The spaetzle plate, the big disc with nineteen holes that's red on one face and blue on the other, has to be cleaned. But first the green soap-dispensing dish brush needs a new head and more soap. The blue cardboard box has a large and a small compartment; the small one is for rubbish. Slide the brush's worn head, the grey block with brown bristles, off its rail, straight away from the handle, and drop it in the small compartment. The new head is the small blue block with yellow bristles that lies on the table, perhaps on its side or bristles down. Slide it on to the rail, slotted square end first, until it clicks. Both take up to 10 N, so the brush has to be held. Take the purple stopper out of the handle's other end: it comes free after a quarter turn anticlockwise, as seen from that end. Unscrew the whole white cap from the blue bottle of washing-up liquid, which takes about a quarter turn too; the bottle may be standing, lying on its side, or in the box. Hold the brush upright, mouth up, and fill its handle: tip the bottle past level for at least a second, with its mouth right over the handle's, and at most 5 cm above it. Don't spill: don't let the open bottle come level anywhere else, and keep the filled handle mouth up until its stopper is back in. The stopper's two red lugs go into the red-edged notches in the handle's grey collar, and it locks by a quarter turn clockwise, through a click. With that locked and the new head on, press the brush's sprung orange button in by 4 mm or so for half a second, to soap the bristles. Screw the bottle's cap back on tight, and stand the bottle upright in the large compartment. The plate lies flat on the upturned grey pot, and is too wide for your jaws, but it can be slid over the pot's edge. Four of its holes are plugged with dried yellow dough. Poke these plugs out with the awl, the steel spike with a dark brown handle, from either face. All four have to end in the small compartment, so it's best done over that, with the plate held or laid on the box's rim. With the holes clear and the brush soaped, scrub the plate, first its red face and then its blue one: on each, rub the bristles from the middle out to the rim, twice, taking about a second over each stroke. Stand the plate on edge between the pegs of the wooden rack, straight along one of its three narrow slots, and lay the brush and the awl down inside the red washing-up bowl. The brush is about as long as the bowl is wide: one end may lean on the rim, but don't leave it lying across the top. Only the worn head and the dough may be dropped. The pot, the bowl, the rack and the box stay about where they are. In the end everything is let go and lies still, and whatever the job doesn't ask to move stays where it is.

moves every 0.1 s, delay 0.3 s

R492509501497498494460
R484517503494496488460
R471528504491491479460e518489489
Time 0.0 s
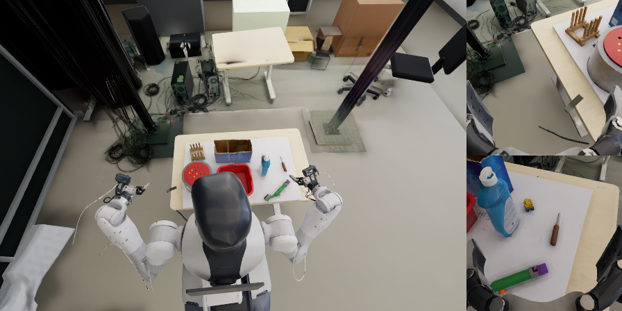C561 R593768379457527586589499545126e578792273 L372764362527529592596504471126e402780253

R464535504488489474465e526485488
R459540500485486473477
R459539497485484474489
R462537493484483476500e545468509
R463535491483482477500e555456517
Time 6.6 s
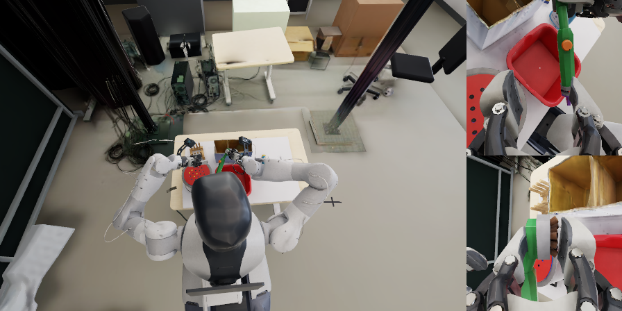C561 R489759404443544570566574507033e589691332 L460754382575555536564450442054e373753303

R495497503
hold
hold
hold
L507503504
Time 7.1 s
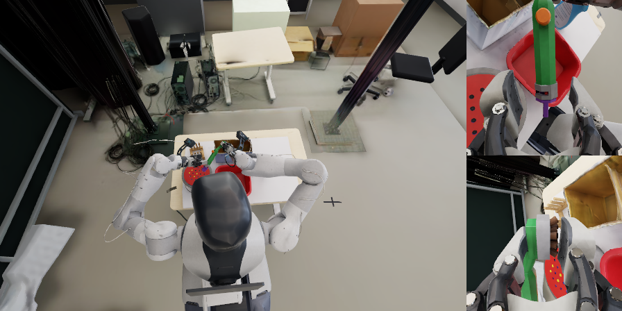C561 R484754412449542575558581494033e584695339 L461754382575555536564450441054e373753303

L514507507500501501500
L519511508
L520512509
L518512508
L515510506
L508506503499501500460
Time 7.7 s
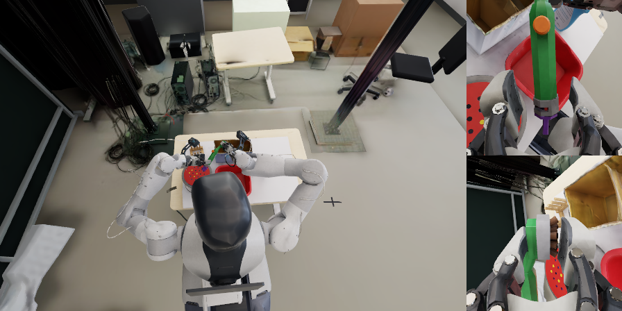C561 R484754412449542575558582494033e584695339 L466757385575556536564452441054e376755307

L503502501499501500460
L500500501500500500460
L501500500500500500472
L501500500500500500472
L501500500500500500472
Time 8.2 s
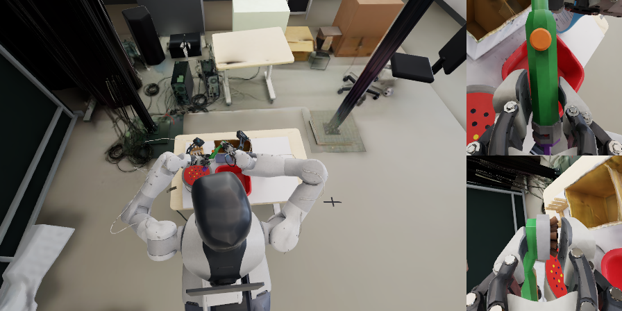C561 R484754412449542575557582494033e584695339 L470760387575556535564451441028e379756310

hold
hold
R500501500500500500525
R500501500500500500525
R500500500500500500522
R500500500500500500505
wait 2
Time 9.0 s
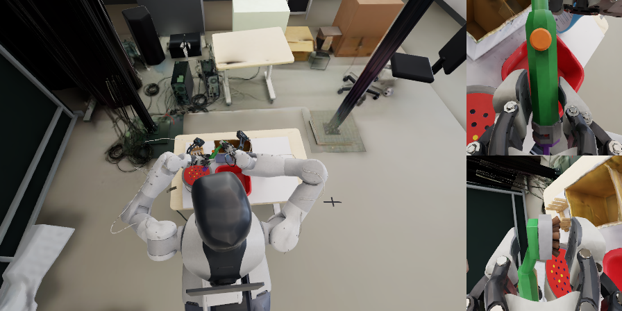C561 R484754412449542575557582494055e584695338 L471761387575556535564451441028e379756310

hold
R505497493 L495504502505500503490
R509493486 L491509503509500507490
R502499486491503496500 L485516504515500512490
R493508489482506493500 L482520504520500516490
R480508496478507492500 L480524503522500518490
R476512502476508491500 L481525503522501518490
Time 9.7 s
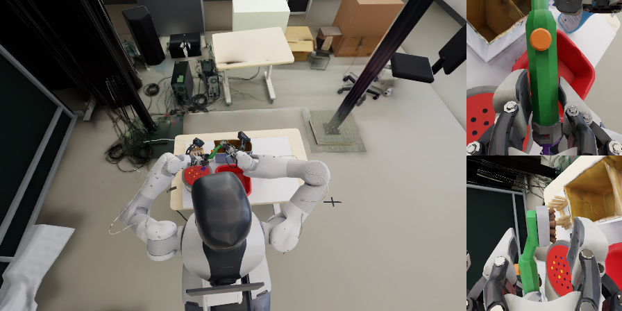C561 R486754409450545574558581490057e585694337 L468763389571557541567462436028e378756308

R474514505477508491500e451501520 L481526502522501518490
R475516505477508491500e449506519 L480526502522501518490
R479512505482507494500 L481526501520501517490
R485507505488505496500 L483525501519501516490e495502478
R494504504494503498500 L488520500513501512490e498504484
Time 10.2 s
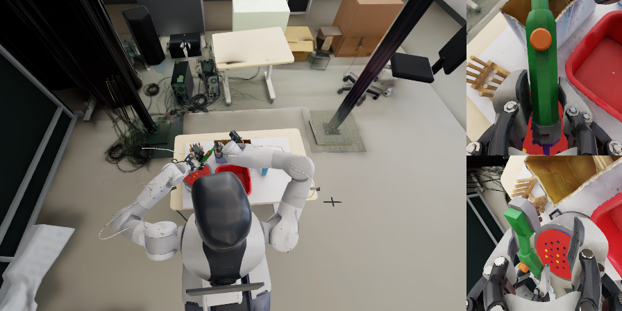C561 R477762406469579552565558450057e568690343 L456773394552553567572515432028e371753297

R498501503 L492516498508500507490
L495507499504500503490
Re496495497 L498505498
Re496495497
hold
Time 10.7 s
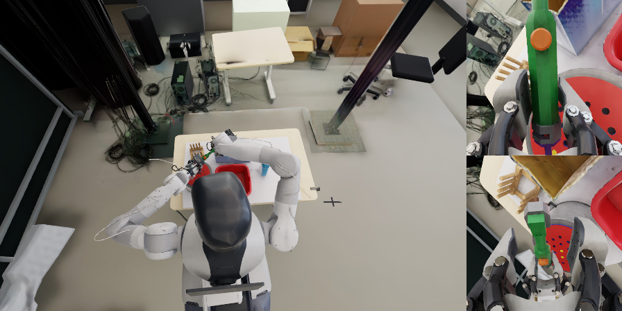C561 R472765408475588541563547438057e556692346 L449780396542543580565547440028e369753290

hold
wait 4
R498509506501498499500
R495517512501496499500
R495523512
R495523510
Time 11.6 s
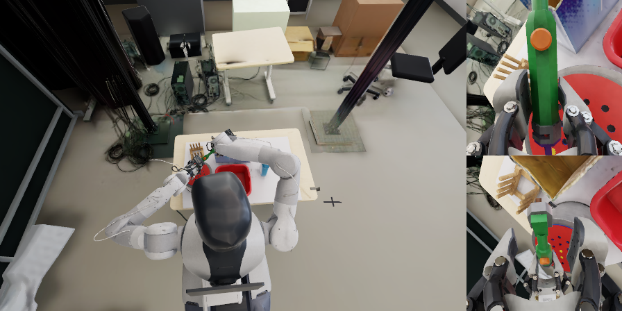C561 R472765408475588541564547439057e555691346 L449781396542544579564547440028e368753289

R497514505500500500460
R500506501500500500460e496499500
R500501500500500500460e498496498
R501500500500499499469
R500501500500499500469
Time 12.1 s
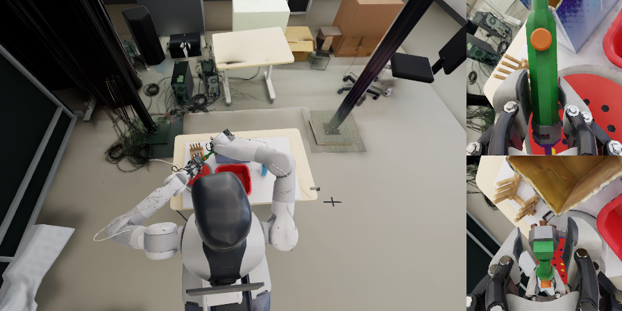C561 R470773413475588541566547441038e552696349 L449781396542544580565547440028e368753289

R500500500500500500469
hold
hold
R504498502
R508496505
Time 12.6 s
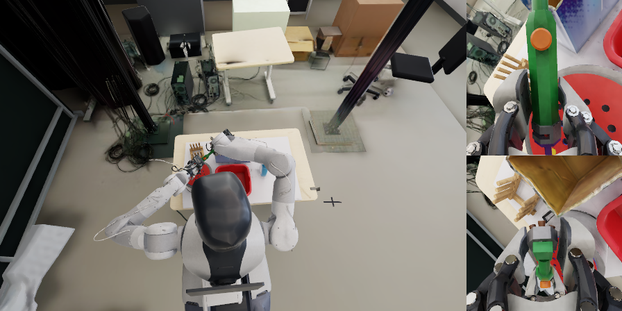C561 R469773413474588541566547441032e551695348 L449781396542544580565547440028e368753289

R511494508
R514492511
R523488519e508491495 L499502500
R532484527502502499490e511489494 L497503500
R534499540506499492490 L495505500
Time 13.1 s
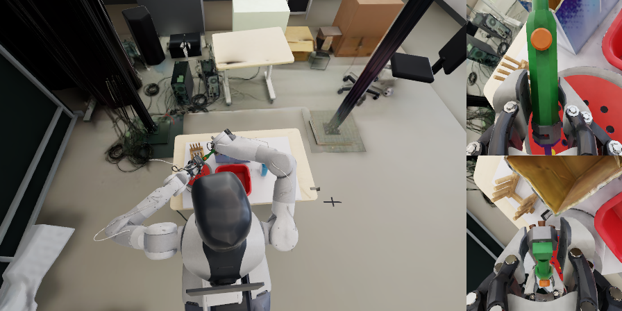C561 R471772412473588539567546441032e552695348 L450781396543543579564547440028e368753289

R523519539506494488490 L497503500
R503534518501491489490
R497531509499492491490
R497517503500496495490e481503500
R499507501e490497498
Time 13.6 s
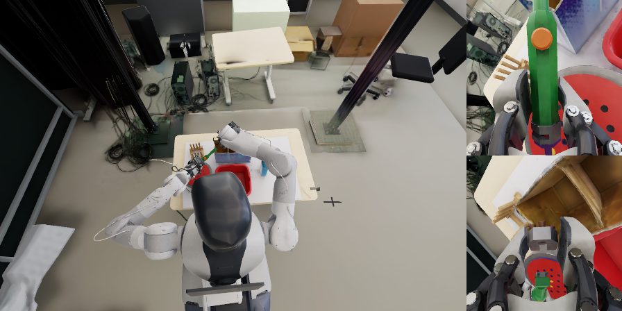C561 R481771424479588542574543448032e552695348 L449781396542543579564547440028e368753289

R503500502
hold
hold
hold
R500500500500500500533
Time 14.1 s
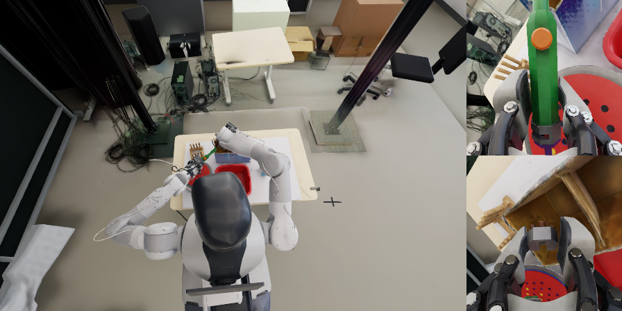C561 R480779427484590541580536452031e545698349 L449781396542543580565547440028e368753289

R500500500500500500533
R500500500500500500528
R500500500500500500509
hold
hold
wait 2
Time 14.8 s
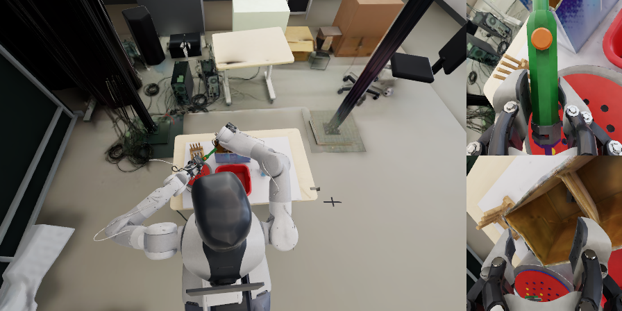C561 R480779427484590541580536452063e546697349 L449781396542543579564547440028e368753289

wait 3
R507492503501498501500
R514483505502497502500
R533472510503498502500
R544467510503497502500e534476486
R557470510e537478484
R564477507500500499500
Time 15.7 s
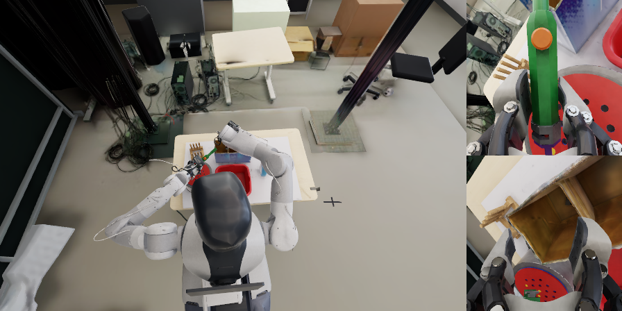C561 R484775428481589542581539456063e550695348 L449781396542543579564547440028e368753289

R567492503496502498500
R567502502494504497500
R566518499491505495500
R563527499490506494500
R556539497489507493500
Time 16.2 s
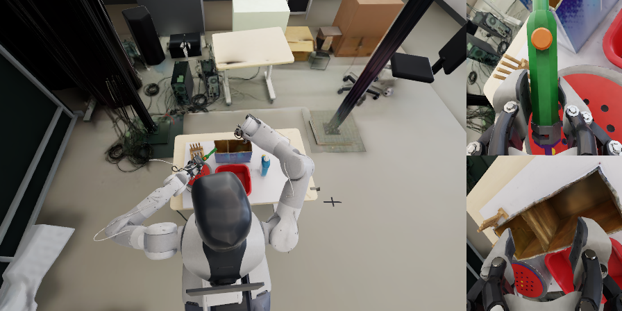C561 R513765431480589540582538456063e566688342 L449781396542543579564547440028e368753289

R552548495488508493500
R544556493487508493500
R539560493488508493500
R529560492488507493500
R524558491489507493500
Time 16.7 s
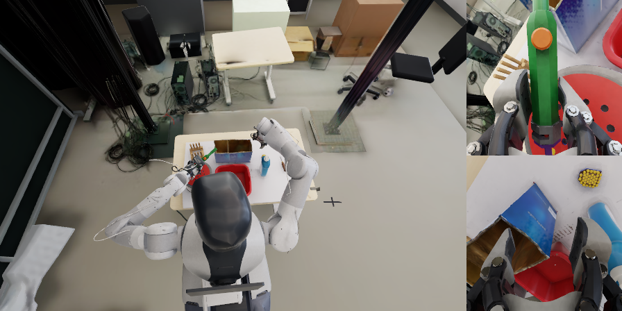C561 R541781429493597524579520442063e570693344 L449781396542543579564547440028e368753289

R517544494492505495500
R512532495494503497500
R506515499498501498500
R502506499
hold
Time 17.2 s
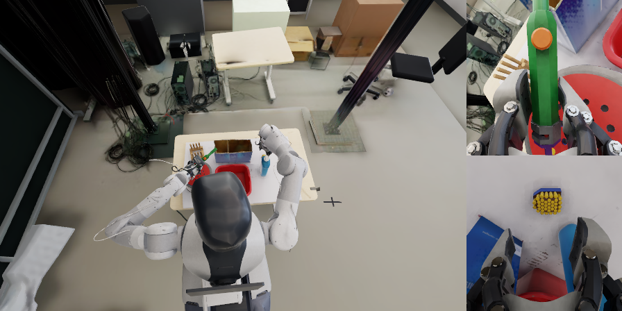C561 R553806425504600507573502432063e566708351 L449781396542543579564547440028e368753289

hold
hold
R500510499500502500500 L507499497497501495490
R500519499500504500500 L514497493495502489490
R501526498499504501500 L524493489491504481490
R502526500499503501500 L531491485488506475490
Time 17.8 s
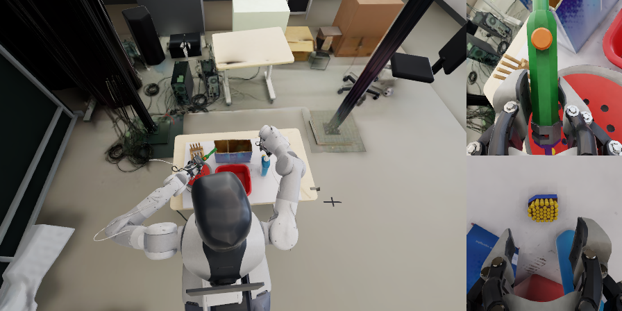C561 R554809425506600506573500431063e565711352 L449782395543544579565546439028e368753289

R502523501 L533489484488506473490
R501520501e491512503 L532491484487506472490
R499511500500500500460e491504502 L533491483486506472490
R504504500500500498460 L532491484486505473490e517524494
R503501500500500499460 L533491483487506473490e521527493
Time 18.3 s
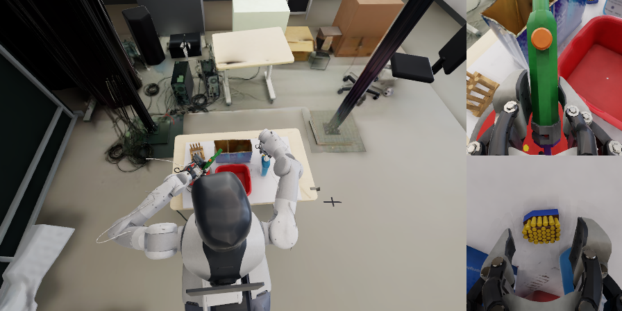C561 R554820425505600505569500428063e564718354 L464779388566537565569505428028e371757287

R501500500500500500460 L533491483487506472490
R501488501501500500460 L533491484486505471490
R501476501501500501460 L534492483485505472490
R500456508507502509490e518463489 L535493482485506472490
R499444512512503516490e534457481 L534492482486507472490
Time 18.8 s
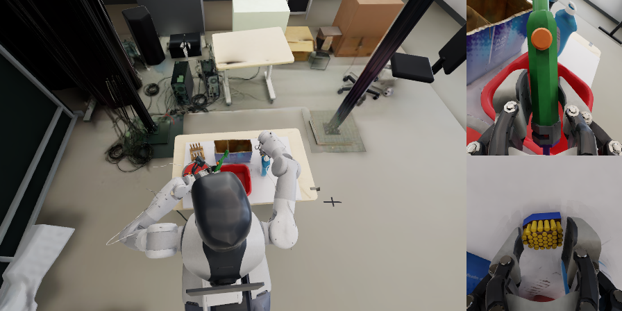C561 R554821425506600505569500428044e563717354 L481774378585514550551455426028e379768285

R496434512514504523490 L534493482486506471490
R485432508513503530490 L534493482485506472490e538524489
R476433499509502534490 L534493481485506472490
R471435491505501535490e548498470 L533492483486506472490
R466439483499500534490e540506475 L526495486489505479490
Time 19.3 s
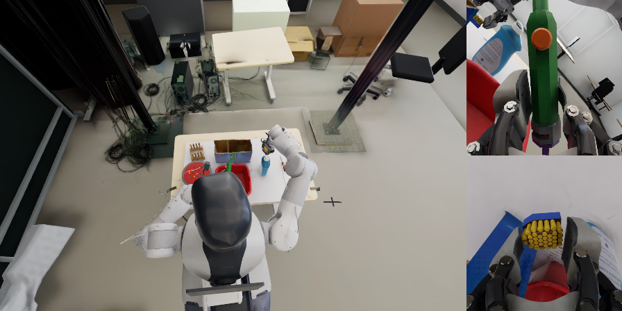C561 R552797429481596521563529428044e576703346 L499770368589482541511421440028e393779282

R462442478495500533490 L519497490492503485490
R458448472491500532490 L509497496496501492490
R458453467488501531490 L504499498499501497490
R458458463484502529490
R458460461482502527490 L500498500
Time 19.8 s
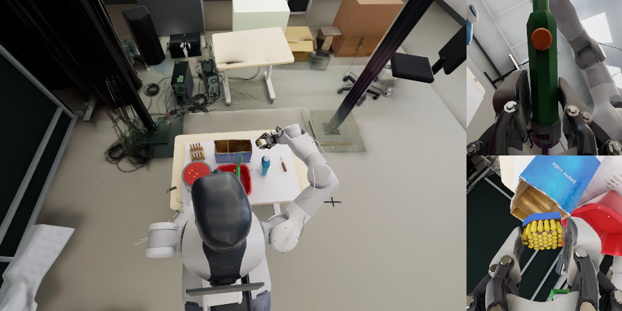C561 R538770423435571525536558427044e595701334 L511766361582459540477413457028e407786278

R465471464484502521490e518512485 L500497500
R473481467488503516490e517512485 L500497500
R485493472493502509490 L500498500
R494503475498500503490 L500498500
R500504488 L500498500
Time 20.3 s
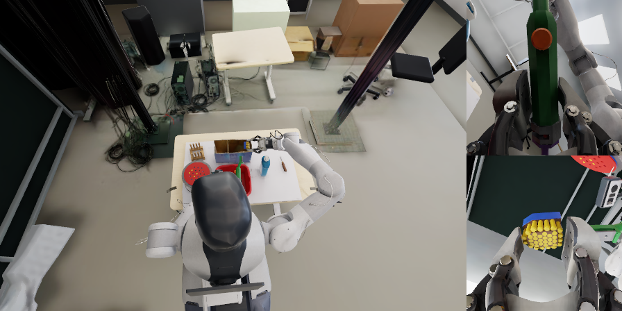C561 R517749406408537514505547412044e603705327 L512767361581458540475413458028e408787278

R501502496 L500498500
R501500500 L500498500
hold
hold
hold
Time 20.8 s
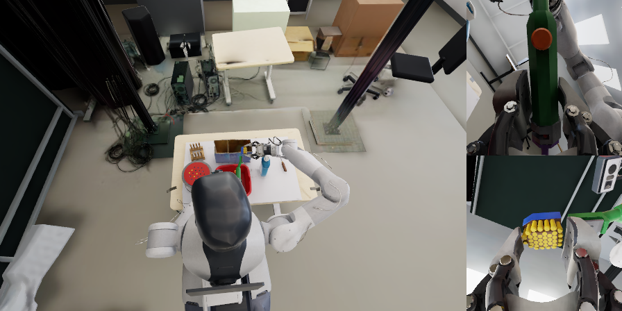C561 R513749397406530514500541409044e608708321 L512766361581457540475413458028e408787278

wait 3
R501500496
R502500493
R501500494
R500501495
R499502495
R499502496
R499502496
R499503495
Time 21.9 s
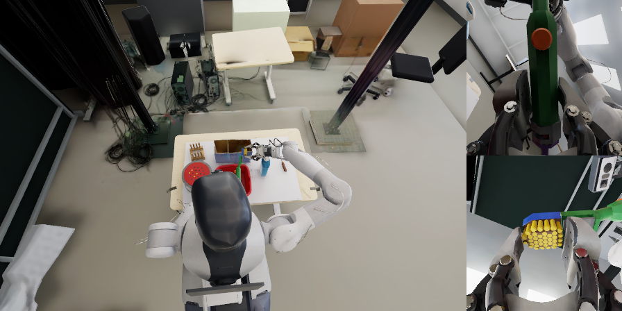C561 R513749394406530514499542409044e610709319 L512766361581457539475413458028e408787278

R500503494
R500503496
hold
hold
hold
